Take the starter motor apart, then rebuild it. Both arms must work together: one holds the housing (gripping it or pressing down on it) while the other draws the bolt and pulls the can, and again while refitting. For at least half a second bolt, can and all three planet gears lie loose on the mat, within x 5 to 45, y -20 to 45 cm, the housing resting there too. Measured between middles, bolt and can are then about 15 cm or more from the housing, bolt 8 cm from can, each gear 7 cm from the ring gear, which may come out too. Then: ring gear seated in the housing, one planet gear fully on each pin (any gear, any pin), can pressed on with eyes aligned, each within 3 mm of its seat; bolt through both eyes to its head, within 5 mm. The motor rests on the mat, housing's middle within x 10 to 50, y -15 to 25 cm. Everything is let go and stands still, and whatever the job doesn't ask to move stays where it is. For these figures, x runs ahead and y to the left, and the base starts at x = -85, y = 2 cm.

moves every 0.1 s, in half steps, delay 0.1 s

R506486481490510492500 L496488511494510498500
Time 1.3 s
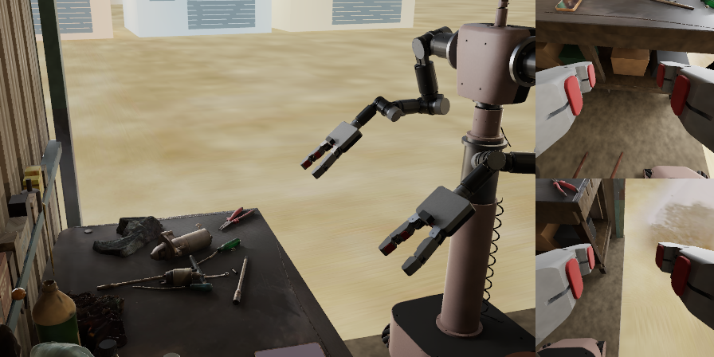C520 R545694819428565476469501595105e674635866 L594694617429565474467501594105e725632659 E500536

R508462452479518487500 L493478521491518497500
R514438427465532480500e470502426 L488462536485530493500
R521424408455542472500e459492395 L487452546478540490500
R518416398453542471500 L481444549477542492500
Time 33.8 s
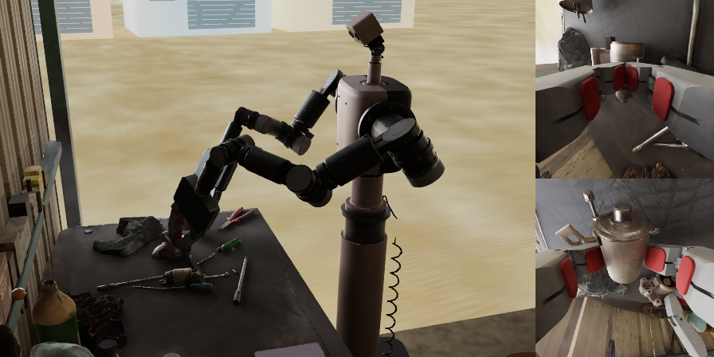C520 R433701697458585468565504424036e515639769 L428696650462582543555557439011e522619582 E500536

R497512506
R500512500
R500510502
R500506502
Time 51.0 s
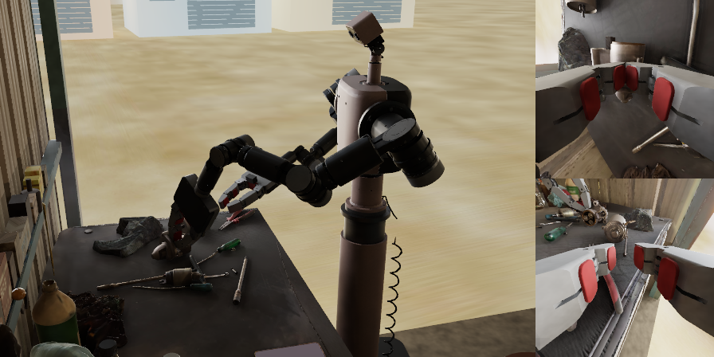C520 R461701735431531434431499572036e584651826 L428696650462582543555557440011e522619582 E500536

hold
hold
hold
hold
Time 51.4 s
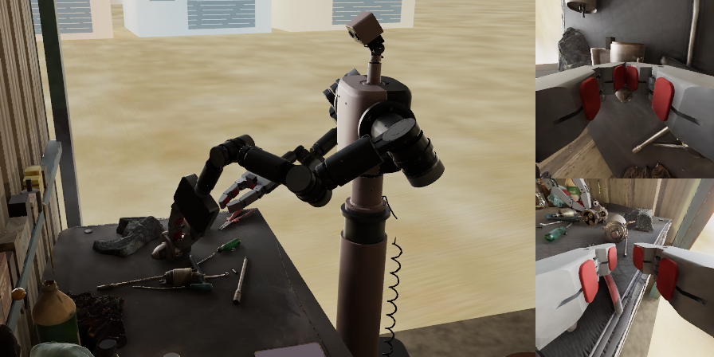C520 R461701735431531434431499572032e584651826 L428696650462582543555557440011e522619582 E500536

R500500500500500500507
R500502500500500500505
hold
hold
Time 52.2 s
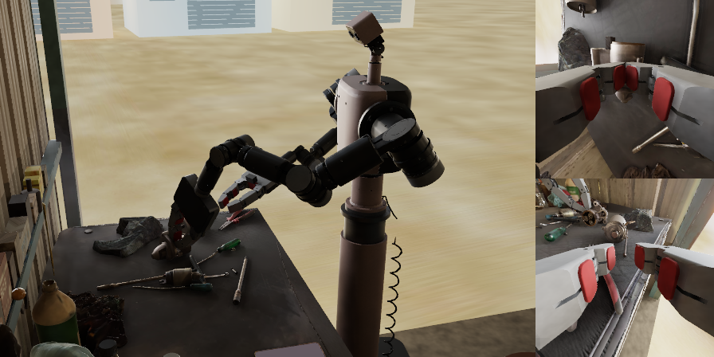C520 R461701735431531434431499572039e584651826 L428696650462582543555557440011e522619582 E500536

hold
hold
hold
R500500500500500500505
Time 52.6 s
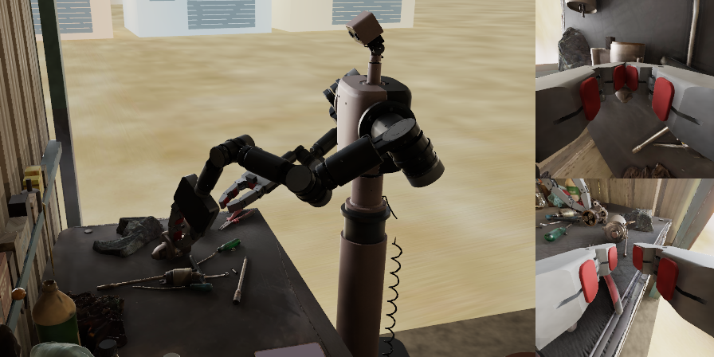C520 R461701735431531434431499572034e584651826 L428696650462582543555557440011e522619582 E500536

R500500500500500500505
hold
hold
hold
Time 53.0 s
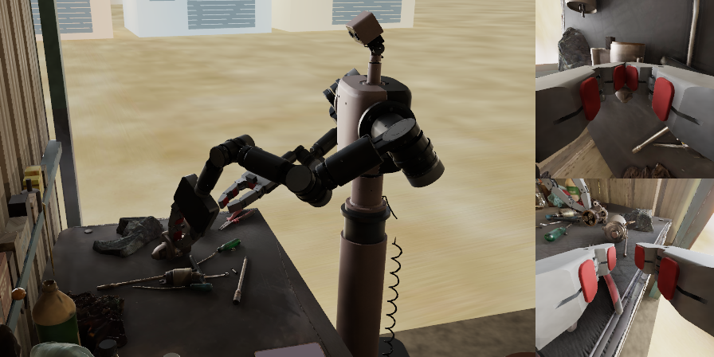C520 R461701735431531434431499572036e584651826 L428696650462582543555557440011e522619582 E500536

hold
R502502500500500500505
R500502500500500500506
hold
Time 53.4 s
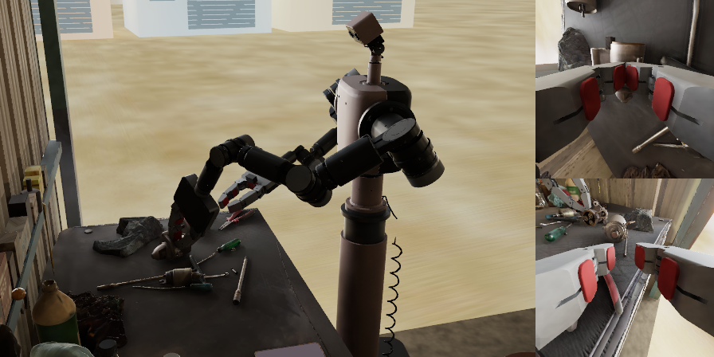C520 R461701735431531434431499572039e584651826 L428696650462582543555557440011e522619582 E500536

hold
hold
hold
hold
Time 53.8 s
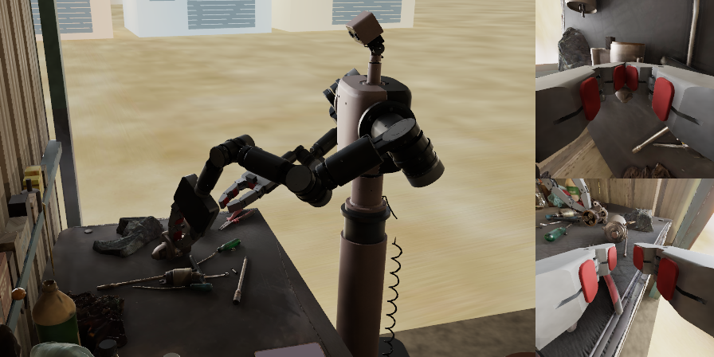C520 R461701735431531434431499572033e584651826 L428696650462582543555557440011e522619582 E500536

R502500502500500500506
R500500500
hold
hold
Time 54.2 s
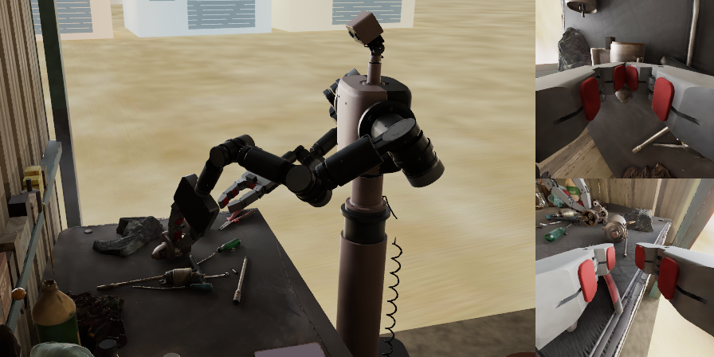C520 R461701735431531434431499572038e584651826 L428696650462582543555557440011e522619582 E500536

hold
hold
R500500502500500500506
R502502500500500500506
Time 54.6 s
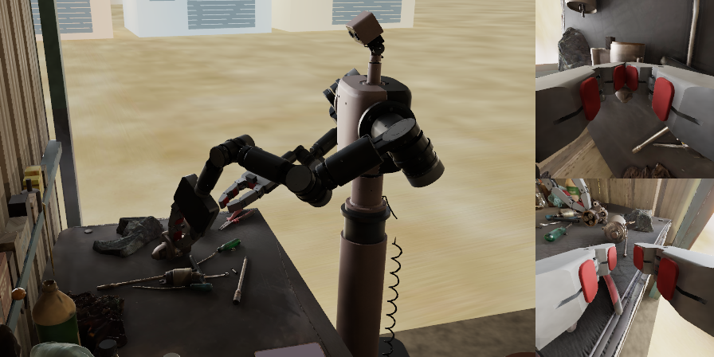C520 R461701735431531434431499572036e584651826 L428696650462582543555557440011e522619582 E500536

R500502500
hold
hold
hold
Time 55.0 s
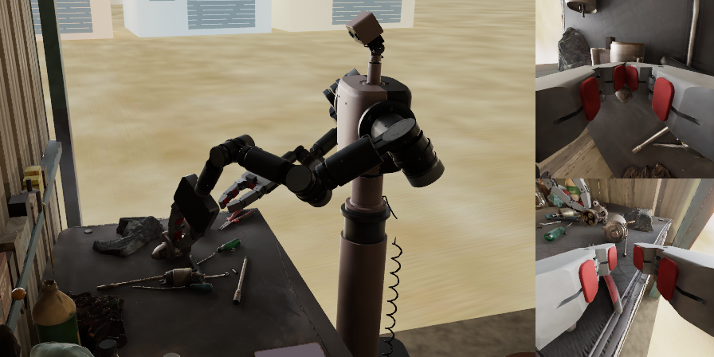C520 R461701735431531434431499572033e584651826 L428696650462582543555557440011e522619582 E500536

R500500500500500500506
R491502489502502498500
R482506480502504496500
R478504476502506498495
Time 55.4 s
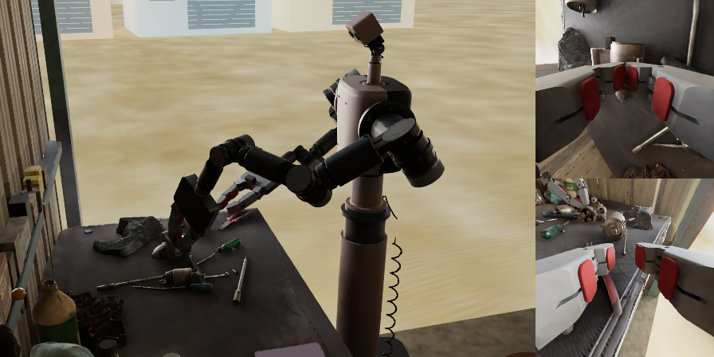C520 R460702735431533435431499573040e584652826 L428696650462582543555557440011e522619582 E500536

R476502476502506498494
R476500476500506498500
R476502476502504498500
R487500485
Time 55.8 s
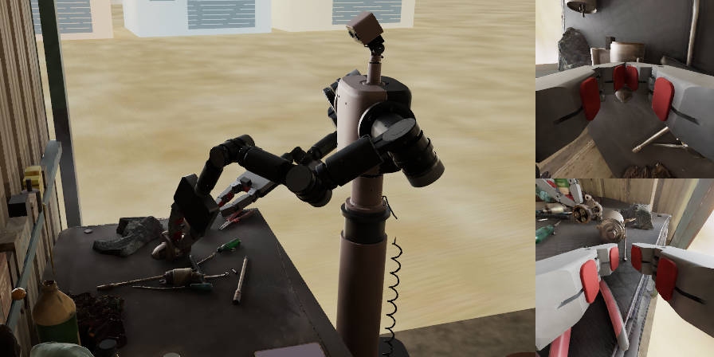C520 R454703729429535439435499576026e581657821 L428696650462582543555557440011e522619582 E500536

R496498496
hold
hold
hold
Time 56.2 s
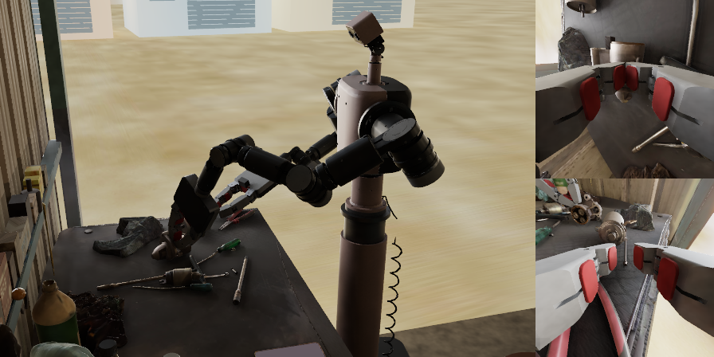C520 R453703727429535439435499576032e579658820 L428696650462582543555557440011e522619581 E500536

hold
hold
hold
hold
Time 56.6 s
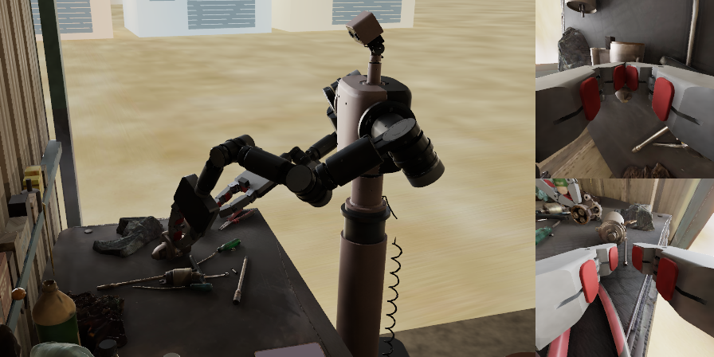C520 R453703727429535439435499576032e579658820 L428696650462582543555557440011e522619581 E500536

hold
hold
hold
hold
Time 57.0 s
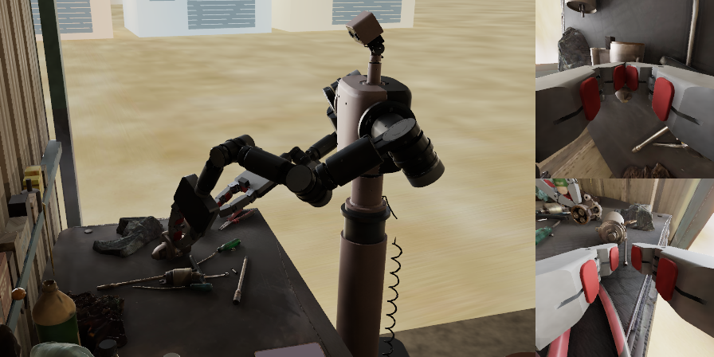C520 R453703727429535439435499576026e579658820 L428696650462582543555557440011e522619581 E500536

R500500500500500500505
hold
hold
R496504498
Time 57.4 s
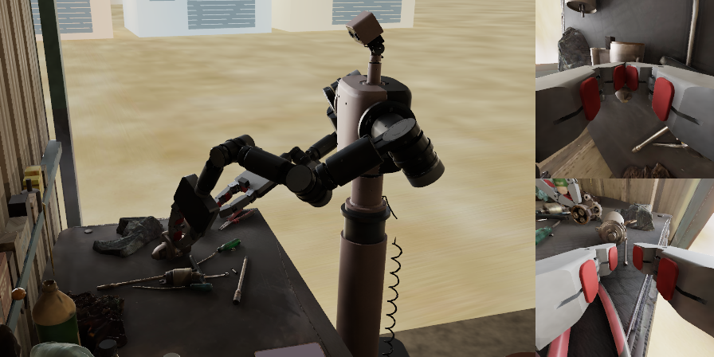C520 R453703727429535439435499576031e579658819 L428696650462582543555557440011e522619581 E500536

R491506493500502500500
R491506493
R493504493
R494506495
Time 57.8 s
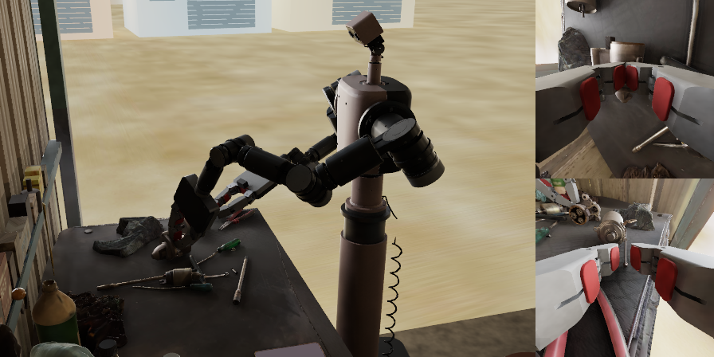C520 R451703726428535440436499577027e578659818 L428696650462582543555557440011e522619582 E500536

R496506498
R498506500
R500504500498502500495
hold
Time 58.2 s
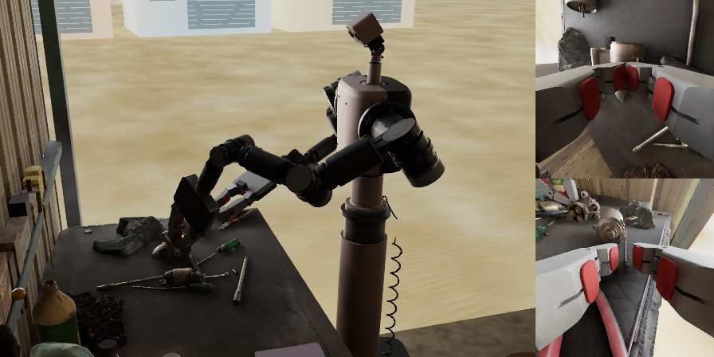C520 R451705726428535440436499577026e577660817 L428696650462582543555557440011e522619582 E500536

hold
hold
hold
hold
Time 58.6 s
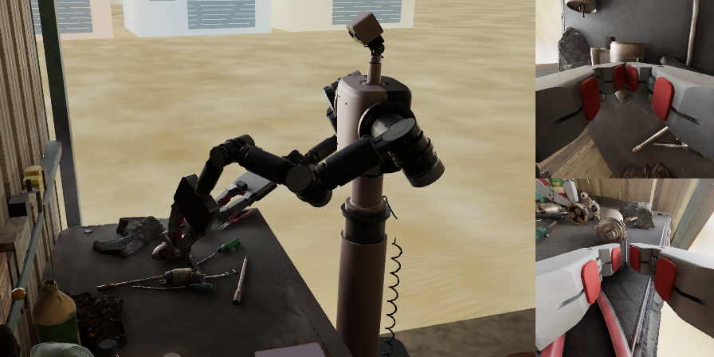C520 R451705725428535440436500577022e578660816 L428696650462582543555557440011e522619582 E500536

hold
hold
R500502502
R502504504
R502504502500500500492
